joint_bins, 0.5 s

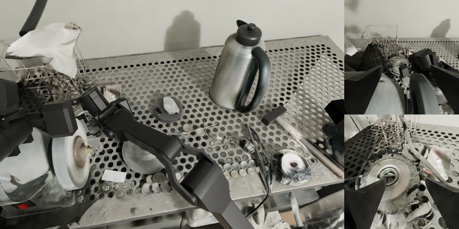R joints 39 143 117 -14 7 13, 523 174 58, 67 39 -63, 44 -89 -9, 71. L joints -1 69 78 -42 1 -1, 359 219 314, 83 -3 -56, -3 -100 1, 86. Camera 65 -5 666, 56 -10 -82, -17 -99 1

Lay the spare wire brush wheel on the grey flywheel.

129 137 150 111 138 141 209 128 128 128 128 128 128 255
